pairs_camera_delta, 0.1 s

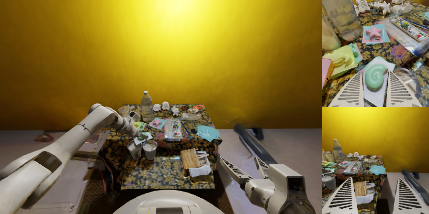R 294 200 489, 2 -21 98, 100 -1 -2, 119. L -129 191 871, 34 43 83, 81 31 -49, 69. Base. Camera 656, -1 -84 -54

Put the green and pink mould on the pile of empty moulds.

R: position x=+0 y=+0 z=+0 | L: position x=+6 y=+0 z=+0 rotation rx=+0.1 ry=+0.0 rz=+0.0 grip=-5 | base forward=+0 left=+0 turn_left=+0.0
